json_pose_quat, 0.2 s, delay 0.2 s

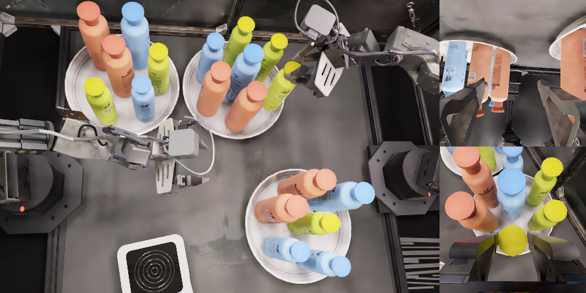R 210 -88 225, 25 49 -84, 89 -46 0, 38. L 26 97 138, -6 -85 -52, 100 -3 -7, 65. Camera -109 192 846, 23 -18 -96, -5 -98 17
{"right": {"position": [0.210, -0.088, 0.225], "rotation": [0.151, -0.819, -0.498, -0.244], "gripper": 0.038}, "left": {"position": [0.026, 0.097, 0.138], "rotation": [0.319, 0.613, 0.618, -0.374], "gripper": 0.065}}

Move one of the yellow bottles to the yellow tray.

{"right": {"position": [0.212, -0.088, 0.236], "rotation": [0.156, -0.815, -0.496, -0.256], "gripper": 0.000}, "left": {"gripper": 0.066}}
